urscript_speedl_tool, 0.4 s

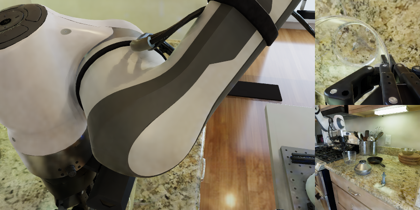R -119 429 264, 3 99 11, -24 11 -97, 5. Camera 517, 0 61 79, 100 0 0

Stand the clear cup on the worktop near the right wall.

speedl(in_tool([0.001, -0.020, -0.196, 0.01, 0.01, 0.00]), a=5)
rq_move(255)
